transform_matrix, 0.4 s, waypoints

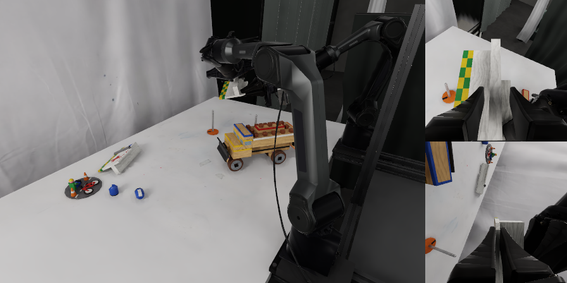R 343 -55 233, 71 63 -32, 16 30 94, 5. L 385 -69 278, 15 -85 -50, -92 -31 25, 33. Camera -47 715 497, 50 -73 -47, -83 -56 0
right matrix: -0.689 0.161 0.706 0.343 0.716 0.295 0.632 -0.055 -0.107 0.942 -0.319 0.233; gripper: 0.005
left matrix: 0.364 -0.919 0.152 0.385 -0.421 -0.308 -0.853 -0.069 0.830 0.247 -0.499 0.278; gripper: 0.033

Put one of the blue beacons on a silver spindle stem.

right matrix: -0.690 0.160 0.706 0.343 0.716 0.296 0.632 -0.055 -0.108 0.942 -0.319 0.233; gripper: 0.000
left matrix: 0.497 -0.844 0.202 0.393 -0.362 -0.412 -0.836 -0.016 0.789 0.342 -0.510 0.297; gripper: 0.034
